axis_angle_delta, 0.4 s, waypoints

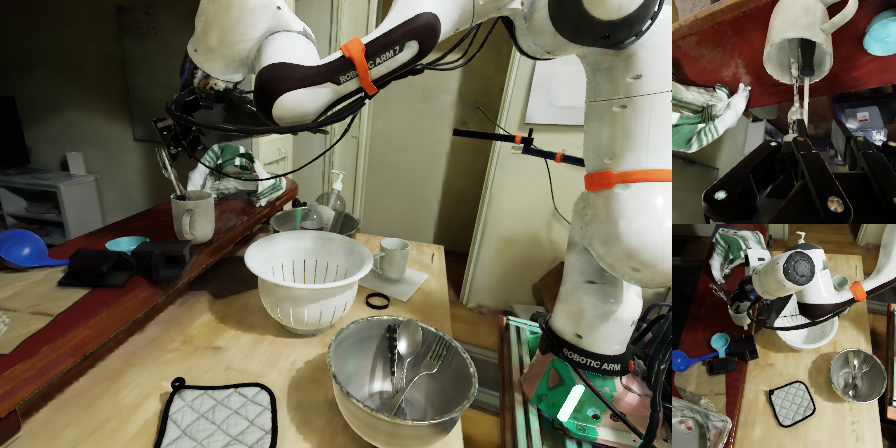R 746 133 351, 63 -22 -74, 26 96 -7, 30. Camera 218 638 477, 35 -87 -35, -92 -40 6

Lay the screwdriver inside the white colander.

position: 0.5 -0.1 0.3; rotation: -0.15 -0.93 -0.34 1.1; gripper: 3.0
